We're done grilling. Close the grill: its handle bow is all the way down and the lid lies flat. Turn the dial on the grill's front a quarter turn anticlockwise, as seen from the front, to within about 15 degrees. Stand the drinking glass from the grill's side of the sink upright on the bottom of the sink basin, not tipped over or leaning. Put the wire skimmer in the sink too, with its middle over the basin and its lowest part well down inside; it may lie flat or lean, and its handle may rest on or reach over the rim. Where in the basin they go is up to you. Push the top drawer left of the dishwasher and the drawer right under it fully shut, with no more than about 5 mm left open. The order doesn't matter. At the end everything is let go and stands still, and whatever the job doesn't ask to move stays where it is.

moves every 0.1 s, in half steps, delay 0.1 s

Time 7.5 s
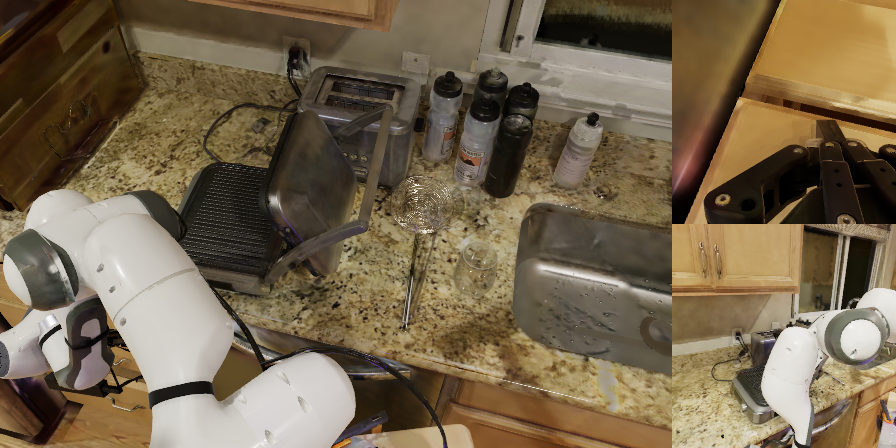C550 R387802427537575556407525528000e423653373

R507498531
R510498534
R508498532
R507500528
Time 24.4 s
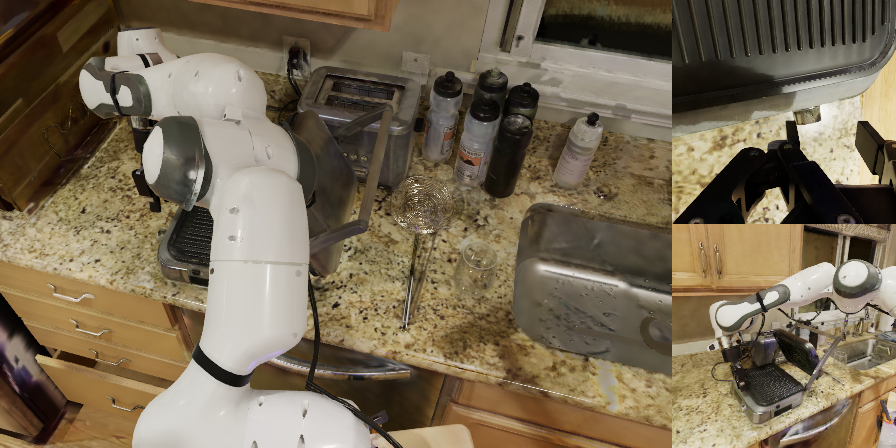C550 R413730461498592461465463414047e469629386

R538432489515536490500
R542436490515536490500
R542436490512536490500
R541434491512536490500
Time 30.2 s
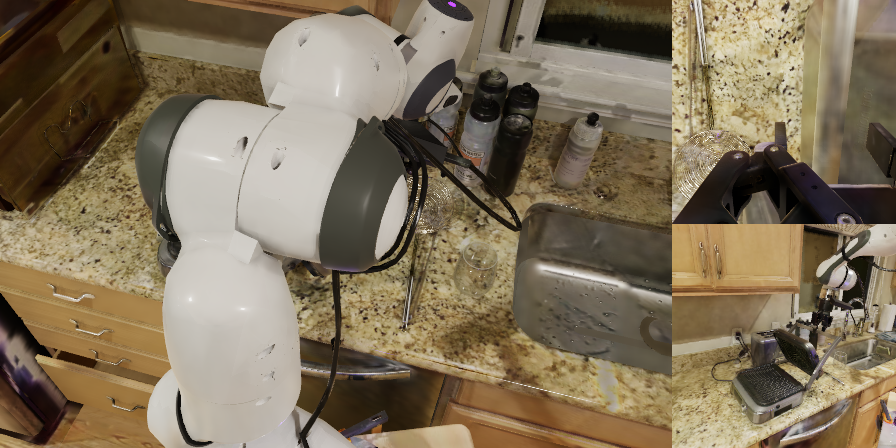C550 R518693441474596505406473522060e486585336

R500498500501500499460
R500498500500500500460
R500500497500500500462
R500500497500500500472
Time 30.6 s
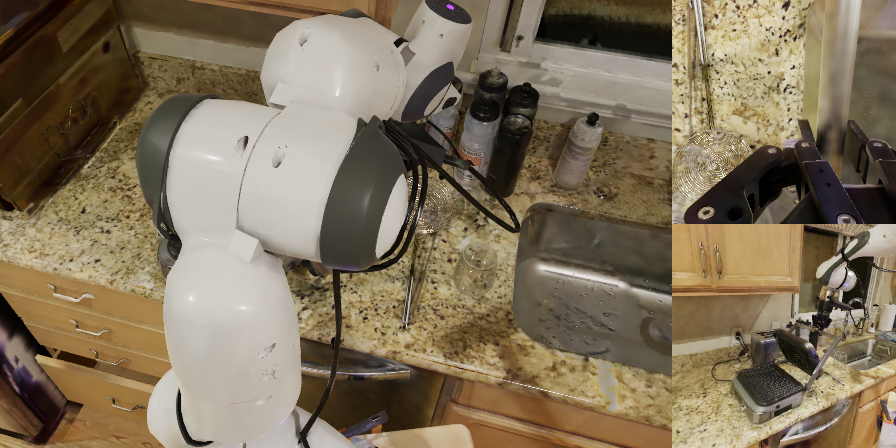C550 R518693441474596505406473522021e486585336

R500500500500500500479
R500500500500500500479
R500500500500500500479
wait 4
R473478505500500497490
R445458512498500493490
R423446516498500490490
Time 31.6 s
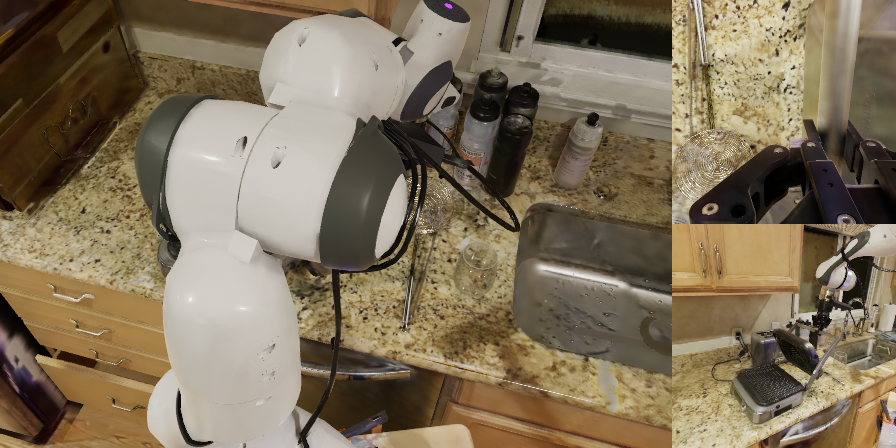C550 R516692442475597505406475522021e486585335

R420450516498500493490
R434470512498500493490
R435476511497500494490
R423476516497500494490
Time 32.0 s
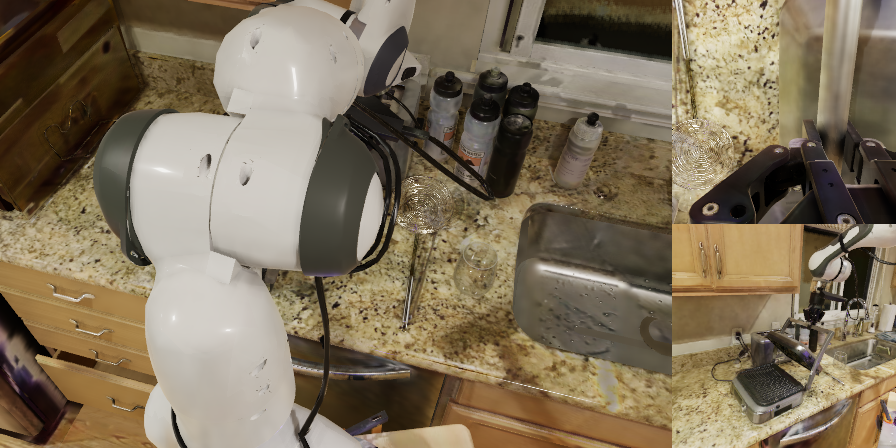C550 R503683445482598504404482522021e480583331

R420478516497500494490
R424488514496500493490
R427492514497500492490
R424498514497500494490
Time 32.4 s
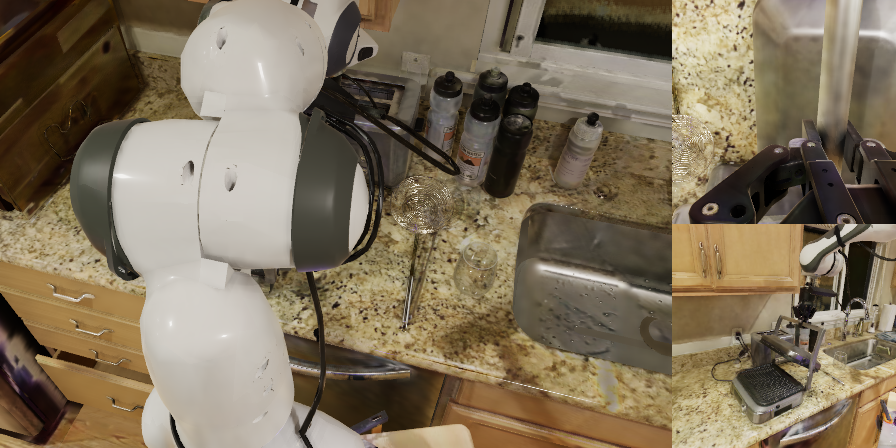C550 R488678448487599503403487522021e477583330

R424502514497500494490
R428508513496500493490
R430510514495500490490
R430516514497502492490
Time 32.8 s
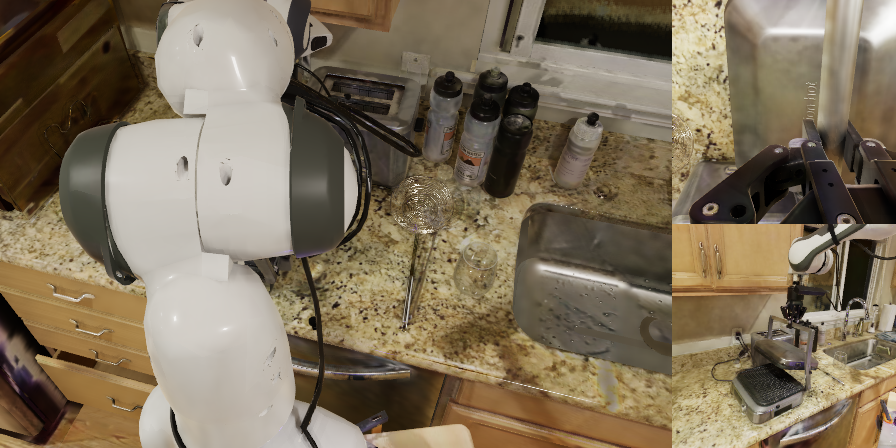C550 R473677451493600502403492522021e475583332

R434518512496502493490
R434522512496500493490
R434526512497500492490
R437530512497500492490
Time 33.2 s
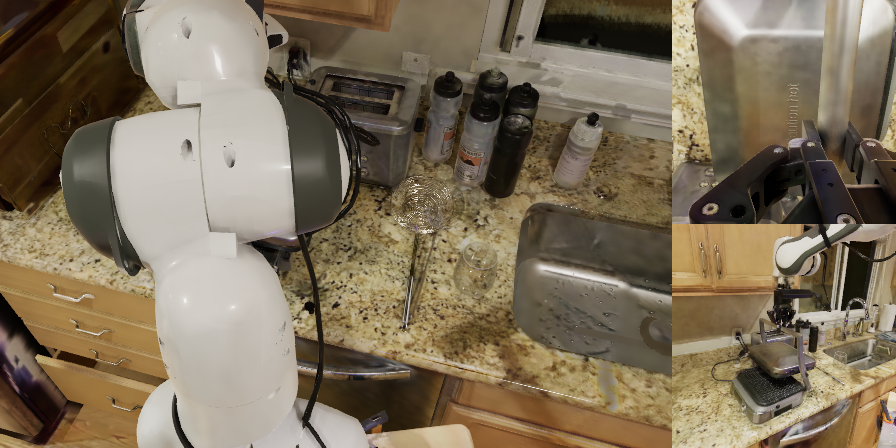C550 R459680454498600501403498522021e474585337

R440532512497500492490
R444536511495500490490
R447538510495502490490
R449540510495502490490
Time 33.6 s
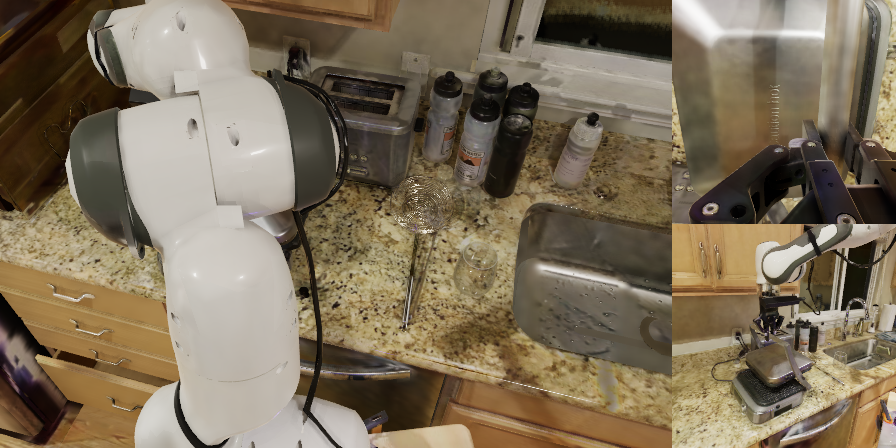C550 R445686457503600500403503522021e472588345

R452542510495500490490
R454546512497500489490
R455550510497500492490
R459552509497502492490
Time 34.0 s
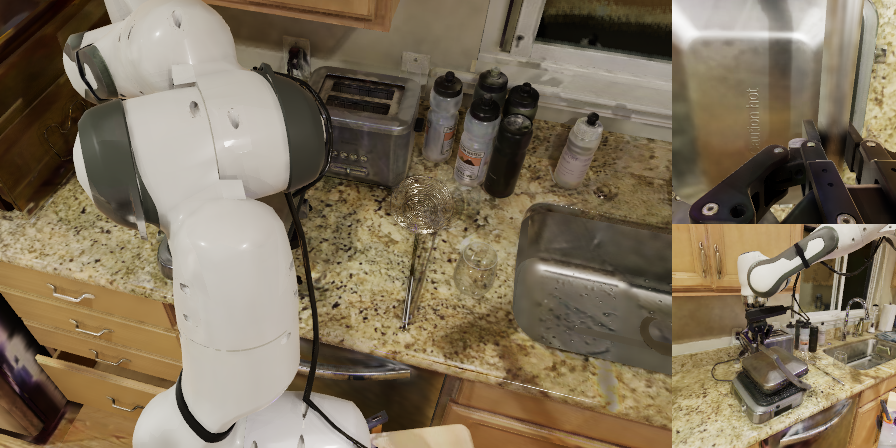C550 R434696459509600498403509522021e470593354

R462552508498502490490
R469548510498500490490
R476544508497500492490
R492520506
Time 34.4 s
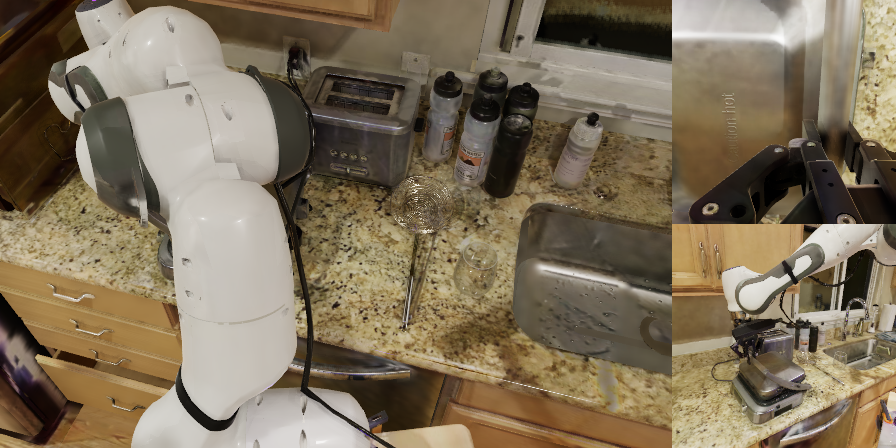C550 R424708461514599496403514522021e466599363

R496516504498500493490
R495518506500500494490
R492526506501500493490
R496516504
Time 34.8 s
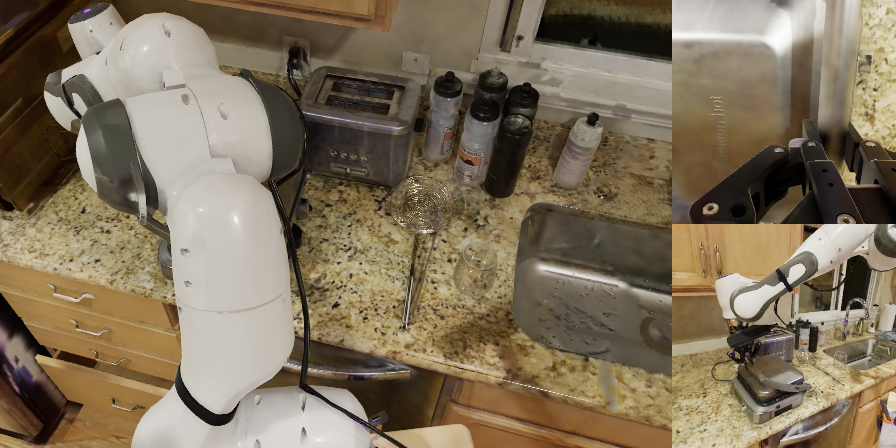C550 R422712461516599496404517522021e464602366

R502508504
R502506504
R499510504498500496490
R499512504
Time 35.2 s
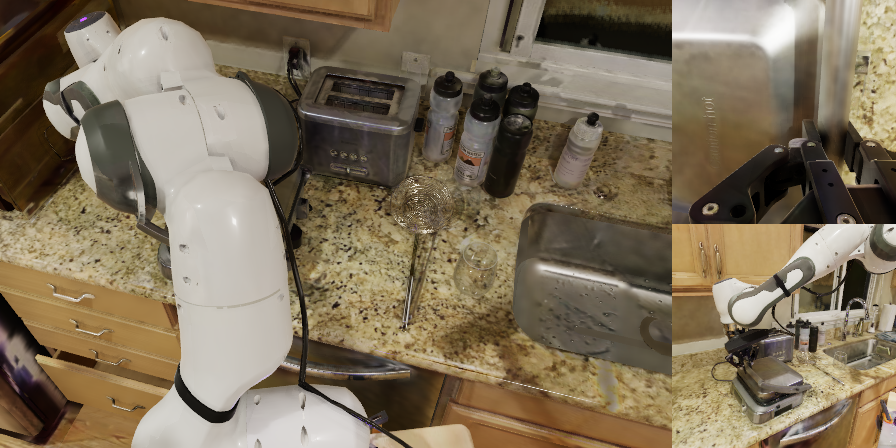C550 R420715462517598496404518522021e463604367

R499510504
R497512506
R496516504
R496516504
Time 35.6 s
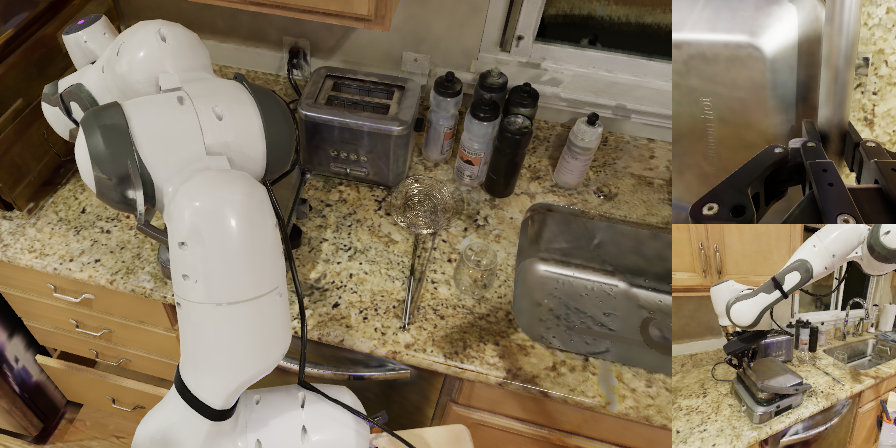C550 R420716462519598495404519522021e462605368

R496516504
R496516504
R496516504
R496516504
R496516504
R496516504
R496516504
R496516504
R496516504
R496516504
R496516504
R496516504
R497508503501500499524
R500502500501500499524
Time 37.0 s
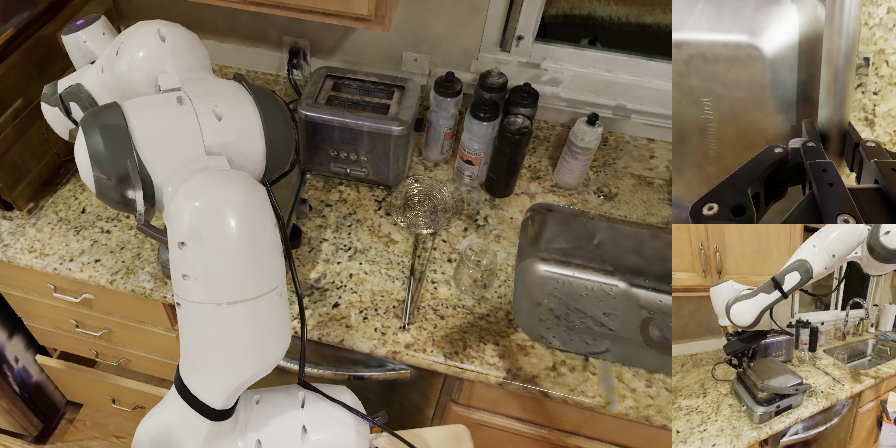C550 R420716462519598495404520522021e462605368

R500502500501500499523
R501500501500500500514
R493452504500500500505
R485406505
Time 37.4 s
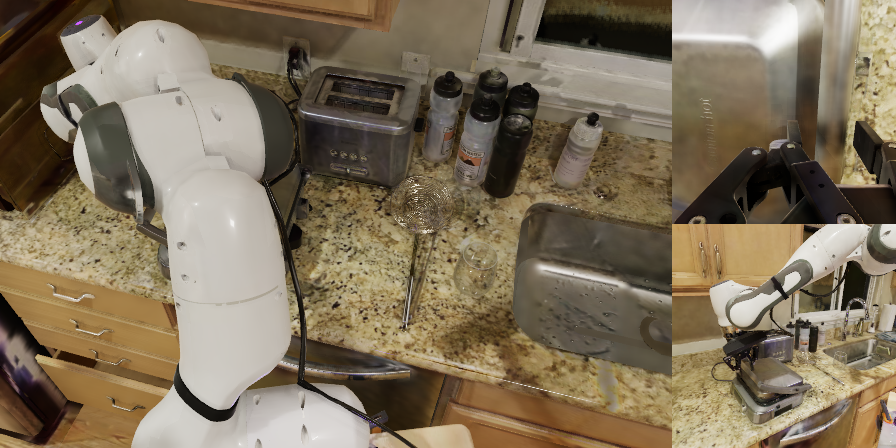C550 R420715462519598496404520522044e462604368

R513406495503504500540
R546448483506506500540
R545502490504504501540
R544510491504502501533
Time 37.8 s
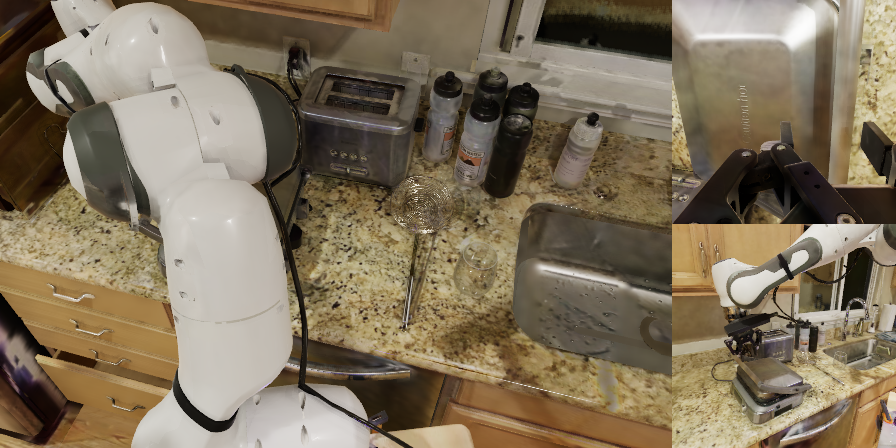C550 R424700461519598497405519525059e464598361

R545504487504504501524
R570504480507506501515
R572506482509506503505
R564506481509506503500
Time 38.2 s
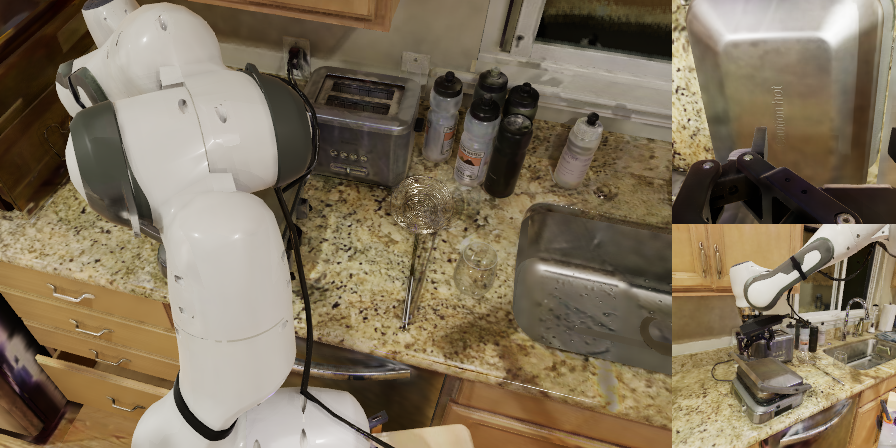C550 R438701457518598501406517530088e468593354

R563508482509506503500
R569506482507506501500
R566506482507504501500
R564506483506504503500
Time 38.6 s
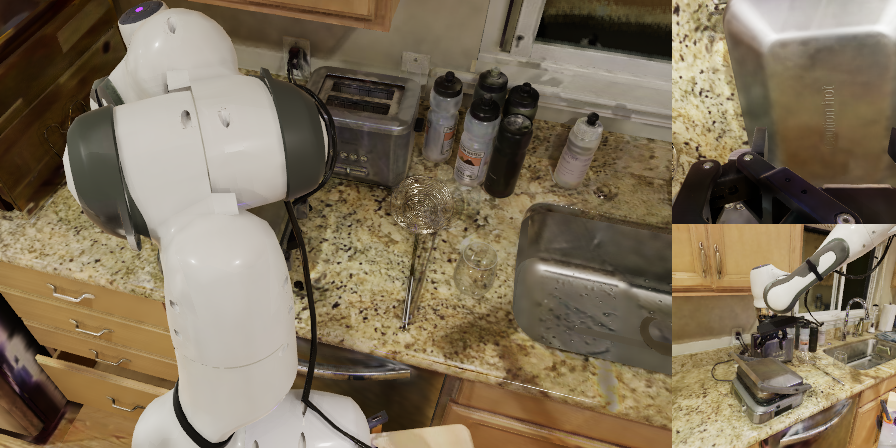C550 R450703454517598504407515534088e471589347

R567506483509506503500
R566508485509506503500
R563510482507504501500
R564510483507504501500
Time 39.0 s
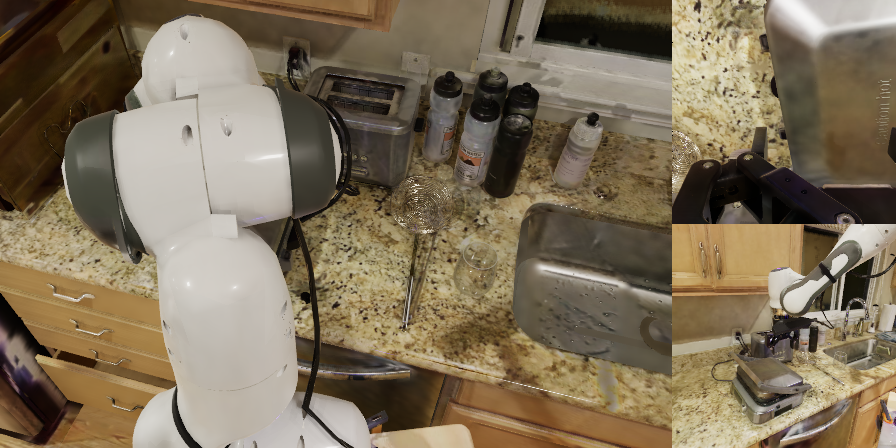C550 R465704450516598509409512539088e473586340

R566508485507504501500
R564510483506504503500
R566510482
R566510485504502501500
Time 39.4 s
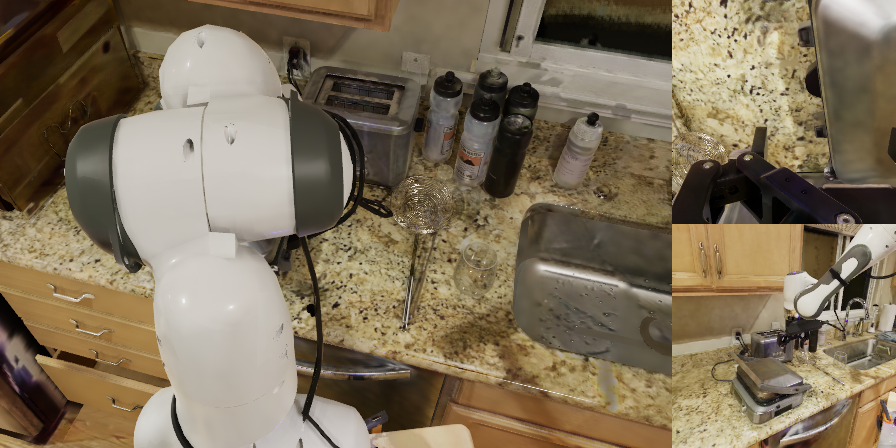C550 R479706447516598512410509542088e475584336

R564510483
R563512482504502501500
R564512483504502501500
R566514485504502501500
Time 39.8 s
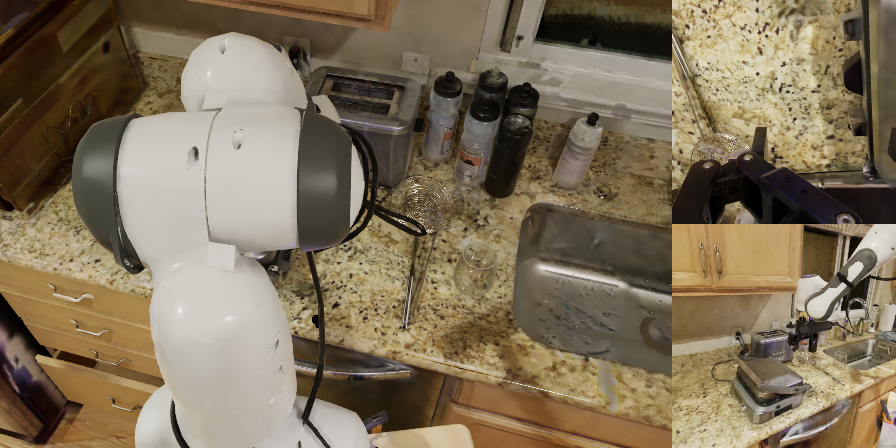C550 R491708444516598514411508544088e477584334

R564514483504502501500
R563512485
R563512485504502501500
R563514485
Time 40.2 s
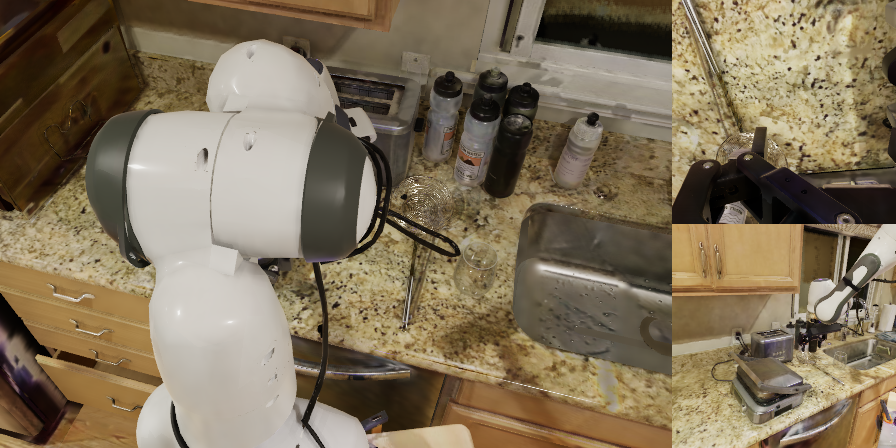C550 R505711440515598516411506546088e480583333

R565516486504502501500
R565516486504502501500
R565516486504502501500
R565516486503502500500
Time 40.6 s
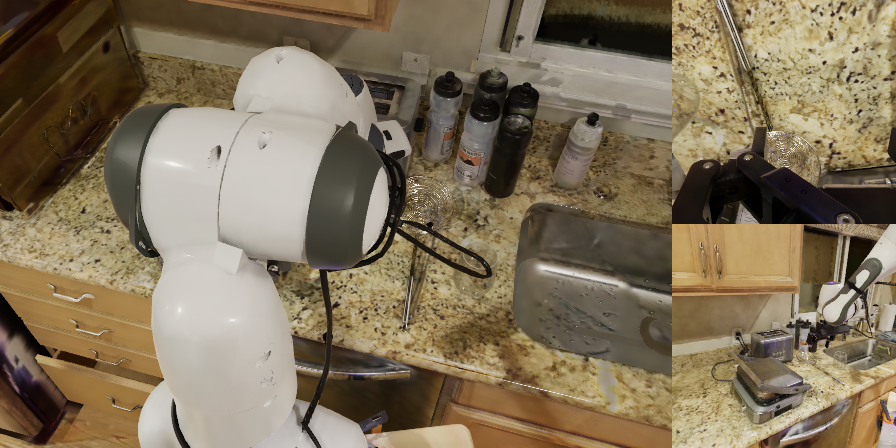C550 R518714436515597518412505548088e482584334

R566516488503502500500
R566518488504502501500
R566516488504502501500
R566516485504502501500
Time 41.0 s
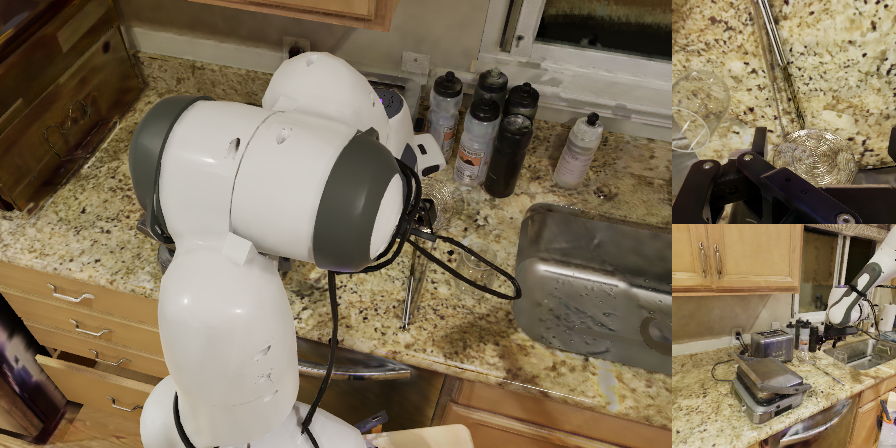C550 R534717432515597520414503550088e486585336

R565516486
R566516488503502500500
R568516489503504500500
R565516489504502501500
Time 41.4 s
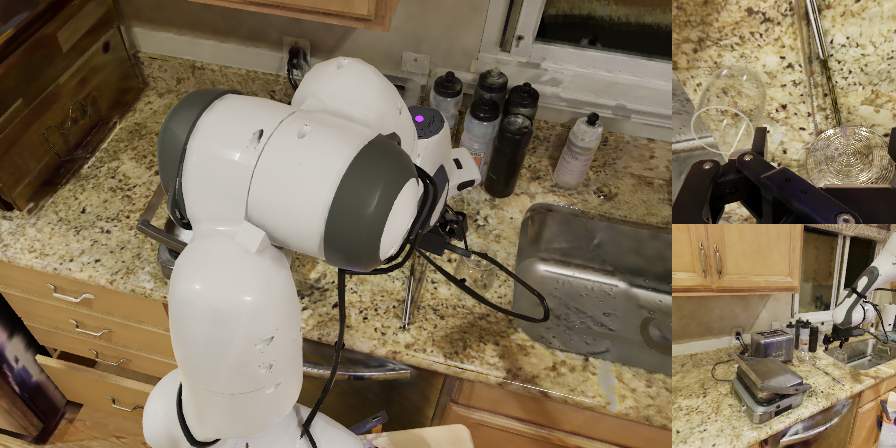C550 R546720429515597521415502552088e490586338

R566516488504502501500
R562514489
R551512492503500500500
R538510497
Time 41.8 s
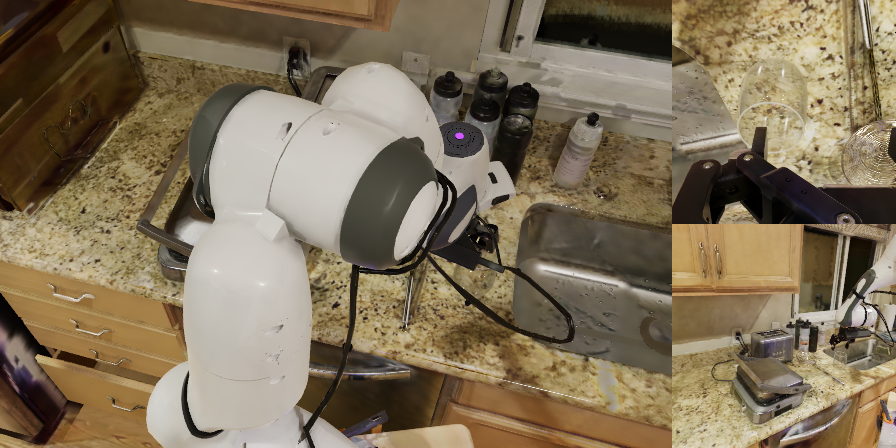C550 R560723425515596523416500554088e495588341

R521506501
R518506501503502500500
R518504501
R524506495
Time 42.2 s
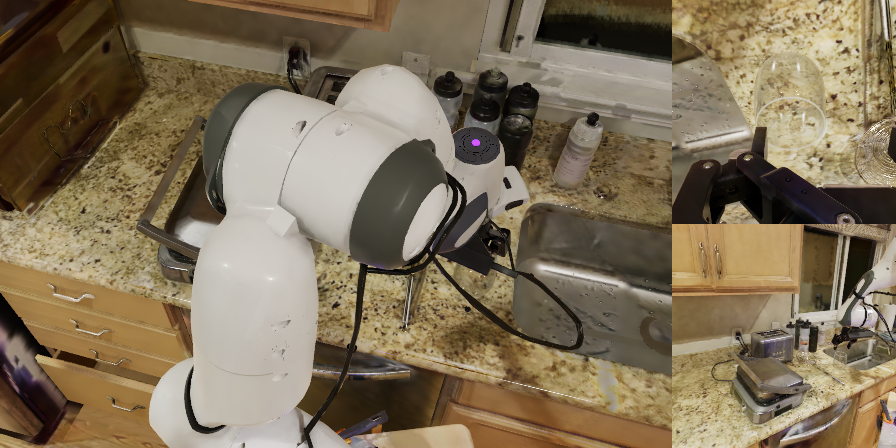C550 R564724424515596525416499554088e497589343

R520506499
R514504502
R513506501
R515506498
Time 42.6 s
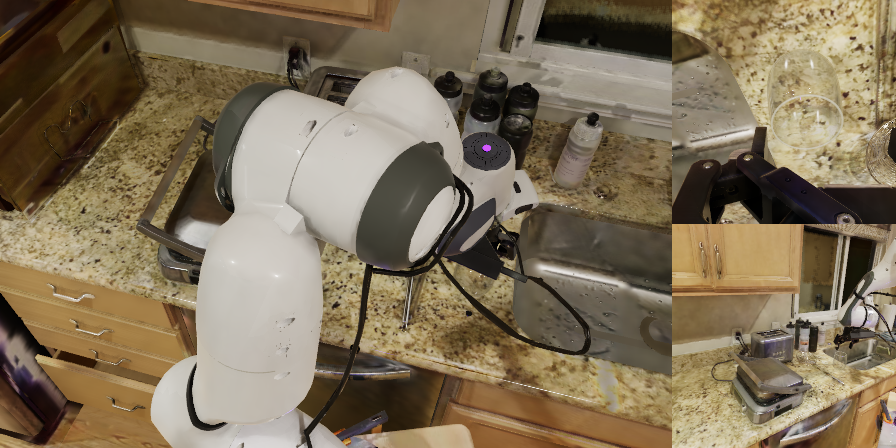C550 R567725424515596525416499554088e498590343

R516504501
R509502503
R503502503
hold
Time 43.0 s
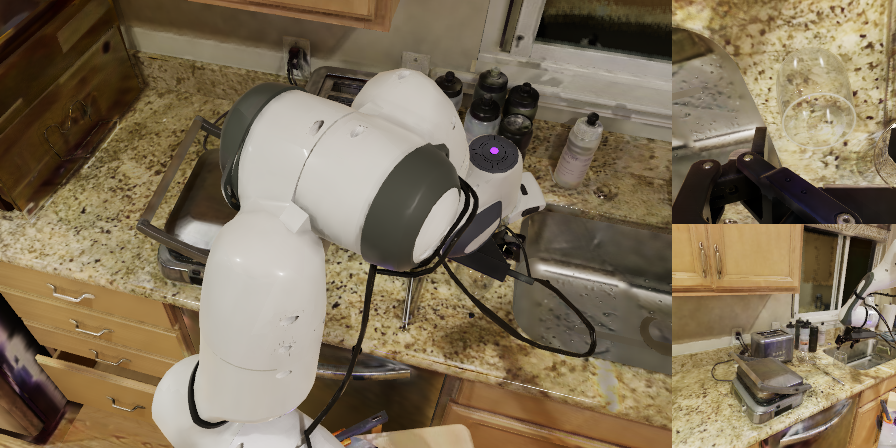C550 R569725423515596525416499554088e500591344

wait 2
R504524507
R509546514
R512558519
R511548518
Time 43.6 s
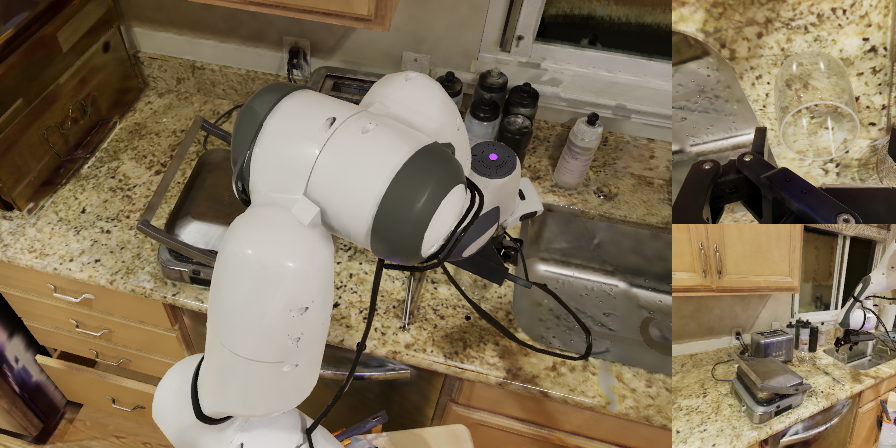C550 R570731425515596524416499554088e502593347

R508528512
R506522508
R506522508
R506522508
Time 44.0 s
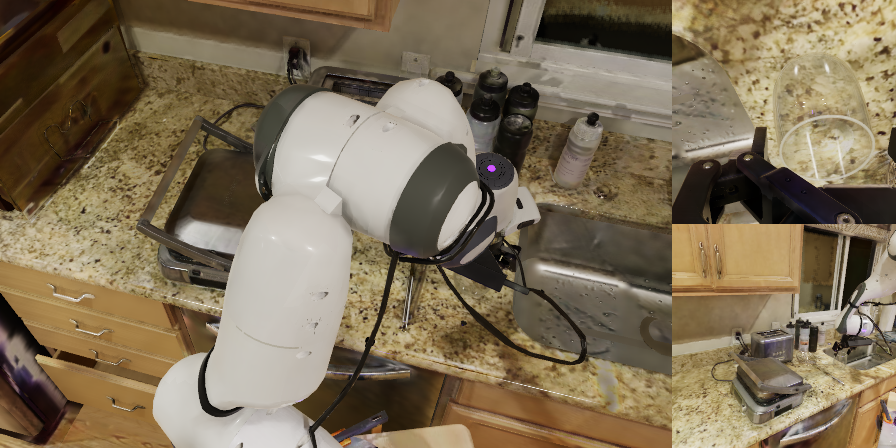C550 R571738426515596524416499554088e506597352

R504516507
R504512504
R503508506
R503510506
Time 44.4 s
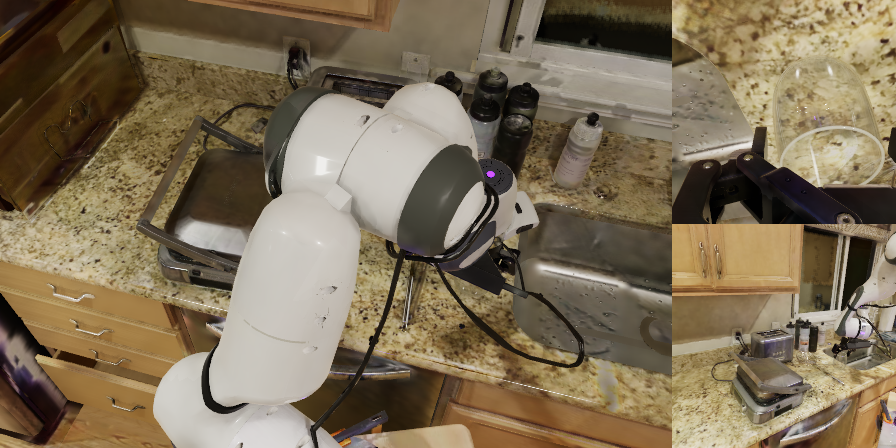C550 R571741427515596524416499554088e508600354

R504512507
R504514504
R503508506
hold
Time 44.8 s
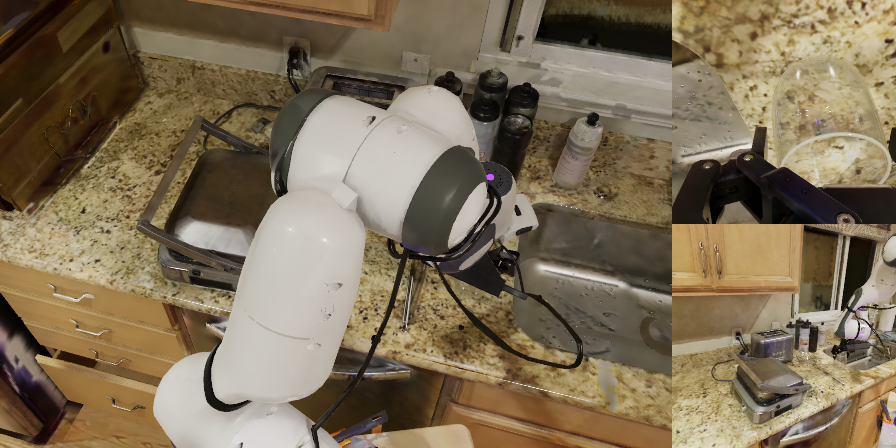C550 R572743428515596524416499554088e509601355

hold
hold
hold
R500500500500502500460
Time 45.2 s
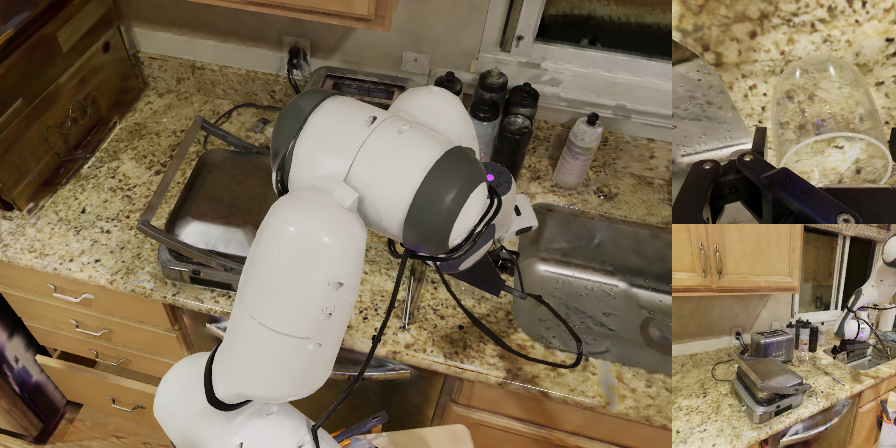C550 R572744428515596525416499554088e509601355

R500500500500502500460
R500500500500500500460
R500500500500500500460
R501500499500500500460
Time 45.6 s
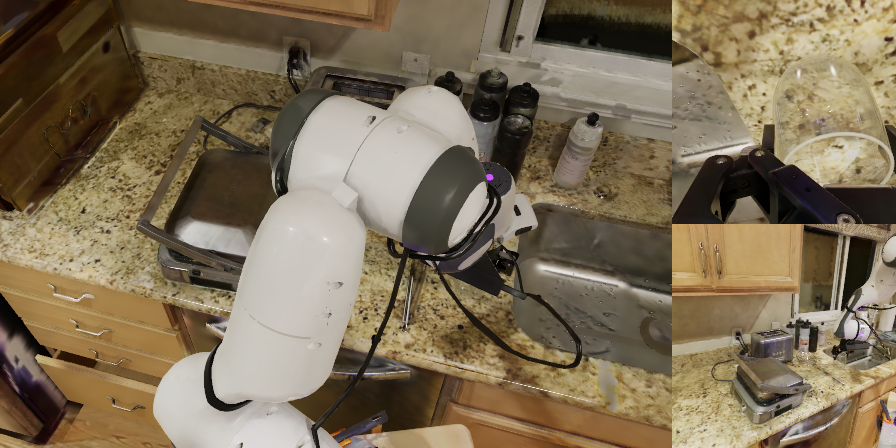C550 R572743428515596525416499555077e509601355

R501500499500500500460
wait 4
R500454500
R500410500
R496420499
